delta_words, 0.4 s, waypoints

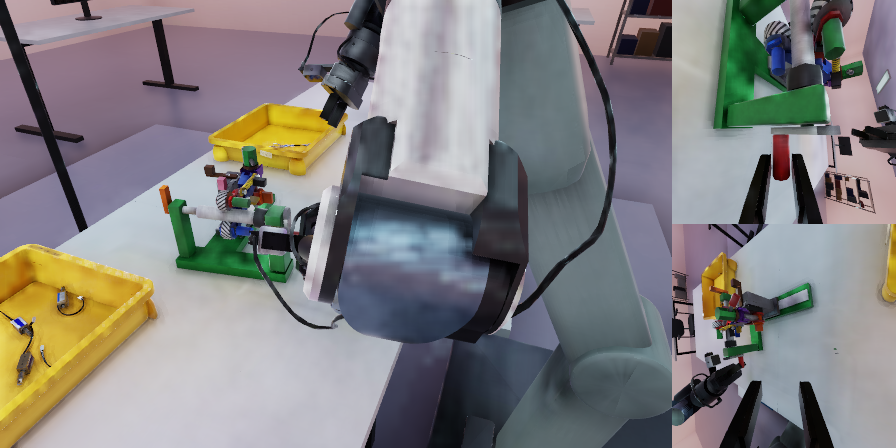R -17 333 928, -45 79 -42, 31 58 75, 36. L -52 447 649, -35 43 83, 13 -86 49, 18. Camera 538, 0 54 84, 100 1 0

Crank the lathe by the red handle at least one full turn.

R right 0 L left 3 up 9 near 18 tipaway 0 close 18
